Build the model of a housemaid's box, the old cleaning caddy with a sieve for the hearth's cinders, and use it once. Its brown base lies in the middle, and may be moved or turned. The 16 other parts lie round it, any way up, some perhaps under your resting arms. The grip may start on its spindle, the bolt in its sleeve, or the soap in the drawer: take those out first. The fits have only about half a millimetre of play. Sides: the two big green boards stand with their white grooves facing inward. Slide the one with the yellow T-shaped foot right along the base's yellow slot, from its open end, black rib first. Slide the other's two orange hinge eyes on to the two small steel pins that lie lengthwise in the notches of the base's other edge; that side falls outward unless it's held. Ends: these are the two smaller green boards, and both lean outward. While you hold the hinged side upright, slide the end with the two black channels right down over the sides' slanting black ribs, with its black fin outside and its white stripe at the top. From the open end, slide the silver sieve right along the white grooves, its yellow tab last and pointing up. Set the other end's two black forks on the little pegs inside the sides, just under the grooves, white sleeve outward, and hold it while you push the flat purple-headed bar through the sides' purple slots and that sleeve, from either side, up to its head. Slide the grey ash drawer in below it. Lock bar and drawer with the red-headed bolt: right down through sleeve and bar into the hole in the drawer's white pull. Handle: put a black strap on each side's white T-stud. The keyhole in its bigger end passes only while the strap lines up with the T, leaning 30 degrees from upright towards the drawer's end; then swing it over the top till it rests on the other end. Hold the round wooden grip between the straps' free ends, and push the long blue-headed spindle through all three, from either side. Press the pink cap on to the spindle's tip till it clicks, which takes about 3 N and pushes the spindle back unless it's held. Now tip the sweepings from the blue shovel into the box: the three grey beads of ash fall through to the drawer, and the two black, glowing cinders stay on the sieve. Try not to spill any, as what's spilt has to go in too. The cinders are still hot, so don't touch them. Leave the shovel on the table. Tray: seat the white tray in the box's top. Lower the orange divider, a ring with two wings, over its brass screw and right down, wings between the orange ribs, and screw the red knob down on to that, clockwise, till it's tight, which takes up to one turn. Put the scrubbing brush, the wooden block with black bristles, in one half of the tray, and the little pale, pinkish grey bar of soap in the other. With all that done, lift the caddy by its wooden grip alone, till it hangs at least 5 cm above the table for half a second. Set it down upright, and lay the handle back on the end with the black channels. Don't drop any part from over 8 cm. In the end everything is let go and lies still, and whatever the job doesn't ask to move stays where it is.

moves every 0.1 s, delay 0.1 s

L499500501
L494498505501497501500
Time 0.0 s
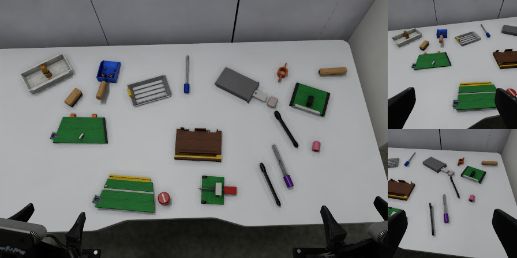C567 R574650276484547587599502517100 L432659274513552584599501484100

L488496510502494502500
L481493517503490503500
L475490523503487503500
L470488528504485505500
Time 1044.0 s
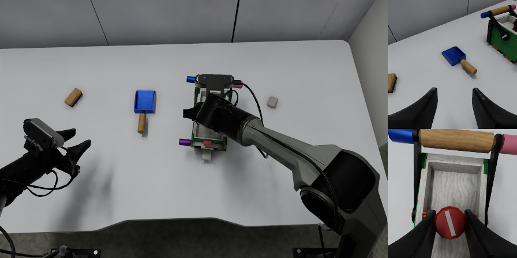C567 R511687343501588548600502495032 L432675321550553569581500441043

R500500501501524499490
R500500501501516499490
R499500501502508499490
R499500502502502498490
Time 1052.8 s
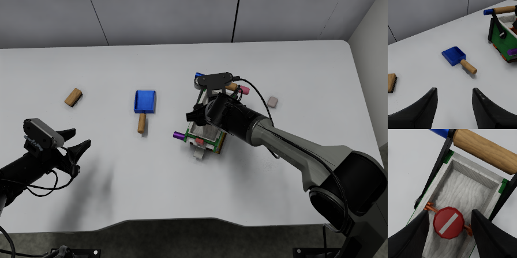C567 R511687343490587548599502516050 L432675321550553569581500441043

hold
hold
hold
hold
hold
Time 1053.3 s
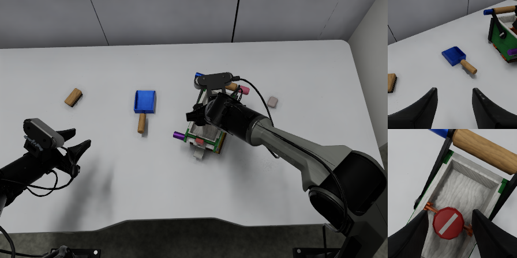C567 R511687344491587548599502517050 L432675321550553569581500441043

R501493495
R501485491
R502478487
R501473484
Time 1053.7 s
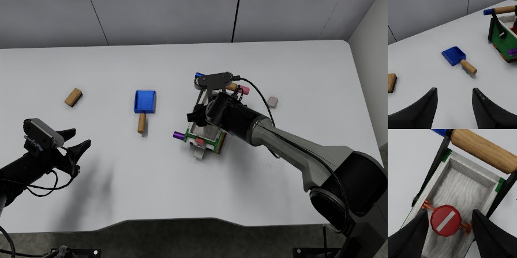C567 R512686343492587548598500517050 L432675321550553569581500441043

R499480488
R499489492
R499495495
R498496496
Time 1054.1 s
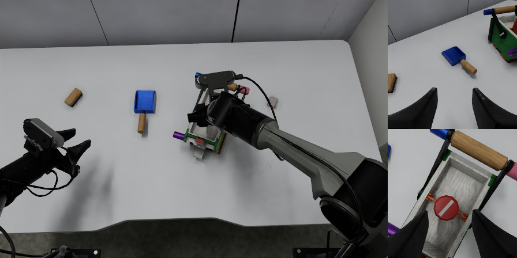C567 R513681340492587548598500517050 L432675321550553569581500441043

R498496496
R498496496
R498496496
R498496496
R498496496
R499497497
R500499498
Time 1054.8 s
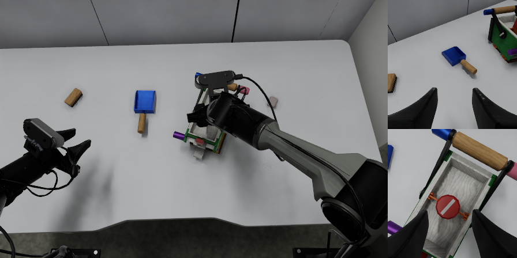C567 R512679340491587548598501518050 L432675321550553569581500441043

hold
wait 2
L490497511503497504507
L480494523506494507507
L472491531508491510500
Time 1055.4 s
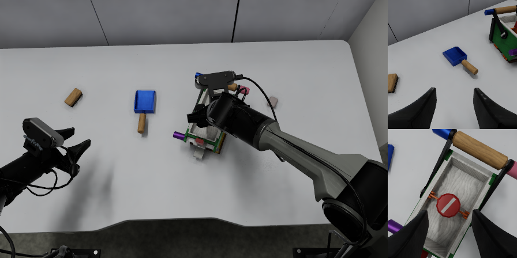C567 R512679339491587548598501518050 L431675322548553570582502442047

L469491534508490510500
L467492534507489510500
L467493533506489510500
L466493532505489511500
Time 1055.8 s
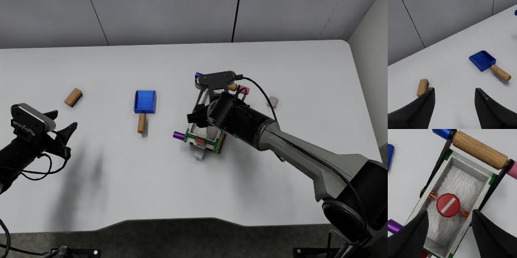C567 R512680339491587548598501518050 L421671332534551579586517452049

L465493531505488511500
L465494530504488511500
L464495528503488511500
L462496528501487511500
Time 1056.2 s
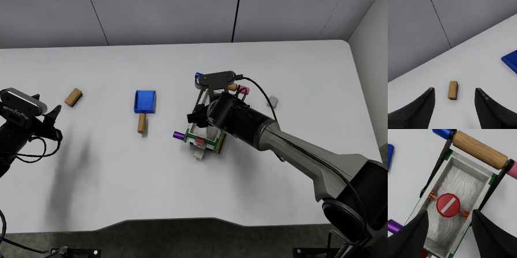C567 R512680339491587548598501518050 L410669342518550585588530464049

L464497526501488510500
L463499525499487510500
L462501524497486510500
L465502521497487509500
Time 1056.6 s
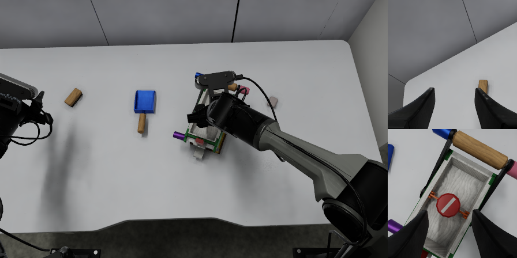C567 R512680339491587548598501518050 L397667351500550587588541477049

L464506520494486509500
L463510520491485509500
L471510515492488506500
L474516513488488504500
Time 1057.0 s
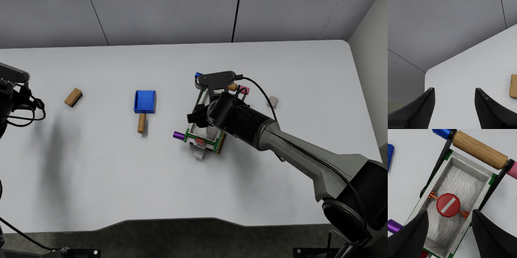C567 R512680339491587548598501518050 L385669358481554582586550487049

L476522513485488504500
L482529512480490502500
L489534509477492499500
L503537506476496494500
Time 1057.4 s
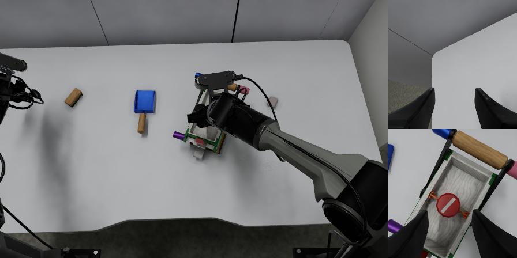C567 R512680339491587548598501518050 L377675362468565569585552490049

L513539505477498491500
L523537504478503489500
L529535504478505488500
L536532503480508486500
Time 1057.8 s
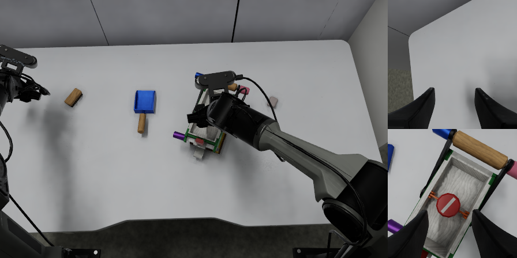C567 R512680339491587548598501518050 L380687364474583550590540480049

L540529503482510485500
L541524502485511485500
L539519501487511487500
L534514501490510489500
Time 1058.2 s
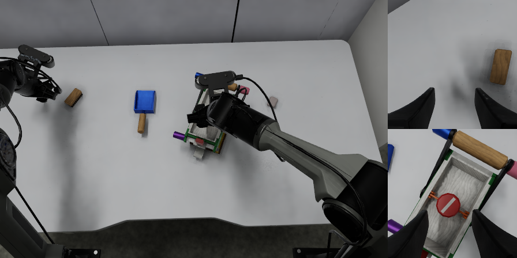C567 R512680339491587548598501518050 L391695365492593535592521466049

L523509500494507492500
L519507500495506493500
L517506500496506494500
L517505500496506494500
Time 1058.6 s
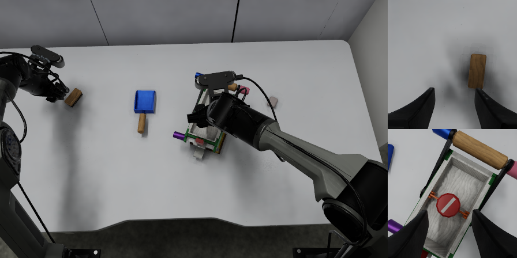C567 R512680339491587548598501518050 L398698365502596528591510459049

L516505500496506495500
L515504500497505496500
L514504500497504496500
L514504500497504496500
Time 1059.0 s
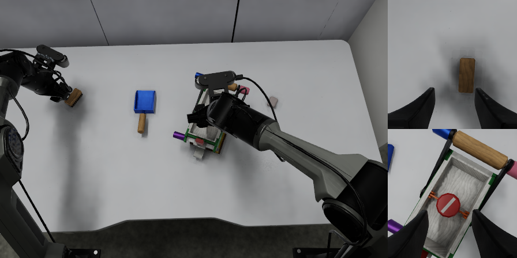C567 R512680339491587548598501518050 L402699365508596525589505454049

L514504500497504496500
L511504499498504496500
L508503499498503497500
L505502499
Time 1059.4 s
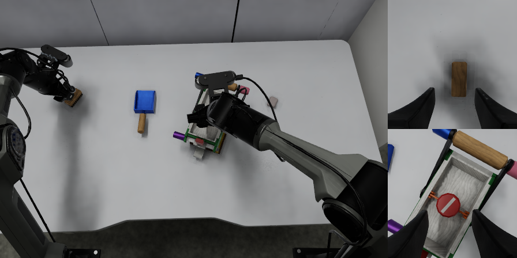C567 R512680339491587548598501518051 L405700366512596523588501452049

L504502499
L503502499
L503502499
L503502499
L503501499
L503502499
L503501499
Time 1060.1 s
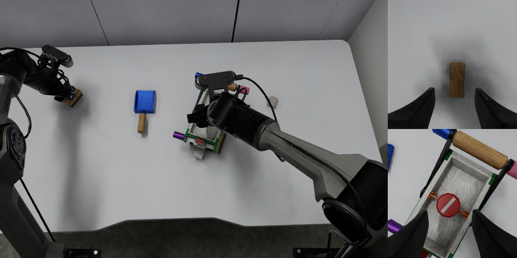C567 R512680339491587548598501518051 L405700366513597523587500451049

L502501500
L502501500
L502501500
L502501499
L502501499
L503510501
L504517503
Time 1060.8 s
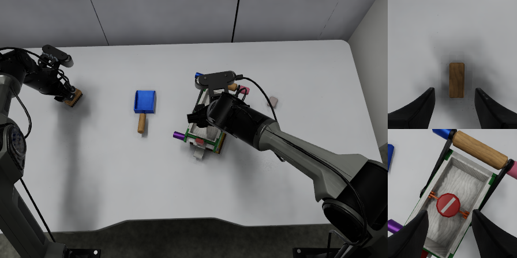C567 R512680339491587548598501518051 L406700366513597522587499451049

L504520504
L504519505501500500500
L504516504
L504514502
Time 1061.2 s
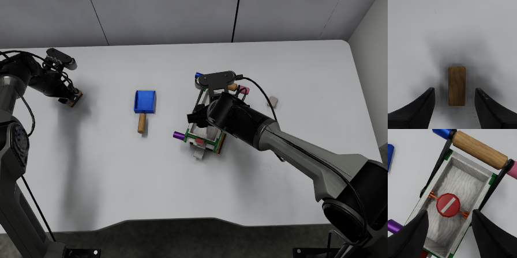C567 R512680339491587548598501518051 L406705367514597522587499451049

L504514501
L503511500
L503511500
L503511500
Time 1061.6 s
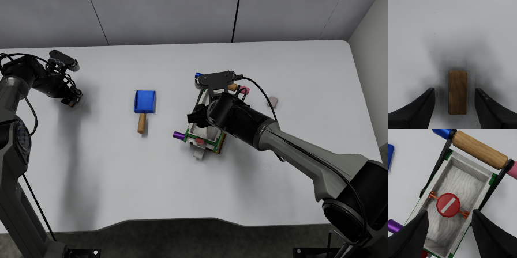C567 R512680339491587548598501518051 L407708368514596523587499451049

L504511500
L504509500
L503507499
L502505499
